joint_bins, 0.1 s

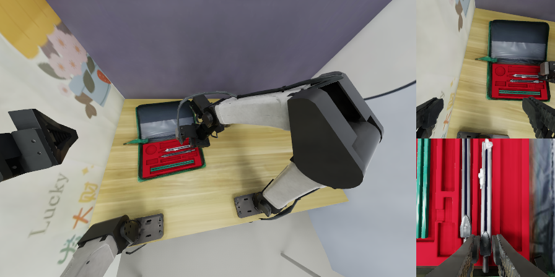R joints 28 106 61 -33 -24 -61, 279 1 32, -3 45 -89, 100 4 -1, 13. L joints 5 52 85 -85 0 -1, 176 247 334, 61 6 -79, 10 -100 0, 81. Camera 53 13 518, 44 -17 -88, -18 -98 9

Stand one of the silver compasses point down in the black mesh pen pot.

128 125 132 121 128 128 19 128 128 128 128 128 128 255
